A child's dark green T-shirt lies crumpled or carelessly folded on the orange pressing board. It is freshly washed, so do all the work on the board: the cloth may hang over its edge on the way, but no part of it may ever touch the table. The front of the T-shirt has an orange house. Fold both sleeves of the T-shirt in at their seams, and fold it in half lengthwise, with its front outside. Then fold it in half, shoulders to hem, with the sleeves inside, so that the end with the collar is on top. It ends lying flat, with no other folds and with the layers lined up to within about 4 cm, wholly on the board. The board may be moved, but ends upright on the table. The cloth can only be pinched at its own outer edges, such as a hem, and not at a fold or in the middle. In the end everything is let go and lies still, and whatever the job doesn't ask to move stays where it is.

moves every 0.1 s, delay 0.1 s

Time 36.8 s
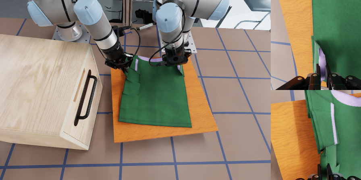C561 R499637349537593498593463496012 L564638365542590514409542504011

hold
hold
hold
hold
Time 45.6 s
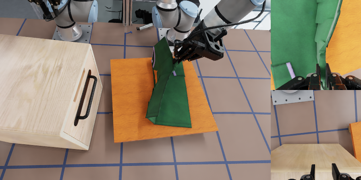C561 R435579363501600500600499495031 L552614343462592503408462505012

L550575498501499531490
L552568498501499530490
L555561498500499528490
L554550498500499522490
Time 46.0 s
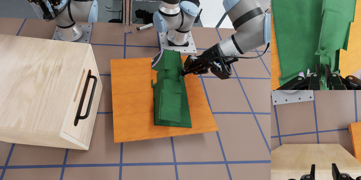C561 R435579363501600500600499495031 L564631343440580504420440504012

L551541498500499517490
L541530498500500511490
L532522499500500507490
L521513499500500504490
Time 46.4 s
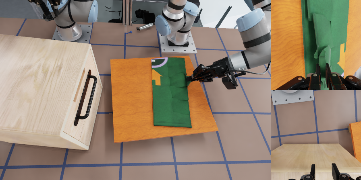C561 R435579363501600500600499495031 L576641342430571504429430503012

L513508499
L507504499
L504502499
L502500499
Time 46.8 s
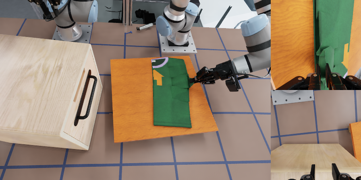C561 R435579363501600500600499495031 L578643342429570504430429503012

hold
hold
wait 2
L500499500500500499520
L500499500500500498520
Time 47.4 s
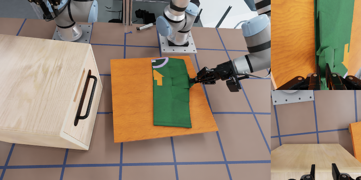C561 R435579363501600500600499495031 L579643342429570504430429503012

L501493500499500494520
L502487500499500489520
L501480504497503479515
L500475508496506471500
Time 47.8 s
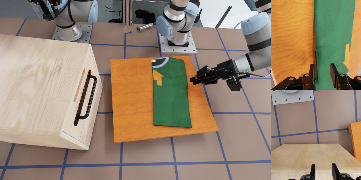C561 R435579363501600500600499495031 L579641342433574504426433503031

L496475516492513460500
L492476522490520453500
L485482532486530451500
L479487539485538452500
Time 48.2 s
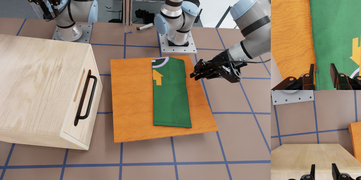C561 R435579363501600500600499495031 L578635346462592506409462517031

L472493547484549461500
L467497554486557470500
L462502560489565481500
L459505564493570489500
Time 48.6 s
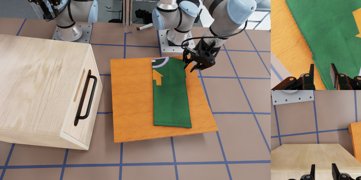C561 R435579363501600500600499495031 L571634357495600502418495557031

L457511566497569494500
L457515567499566497500
L460520561500555499500
L464523556500545500500
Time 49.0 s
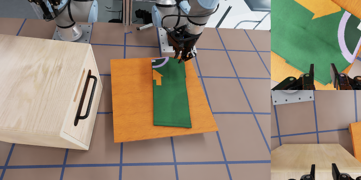C561 R435579363501600500600499496031 L561636373501600500461501592031

L472522544500532500500
L478520534500521500500
L486514522500513500500
L491510514501507500500
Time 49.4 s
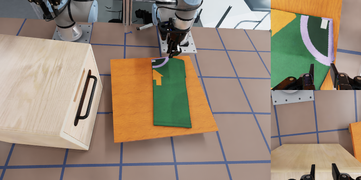C561 R435579363501600500600499496031 L555640382501600499484501599031

L496506508501504500500
L498503505
L499502503
L499502502
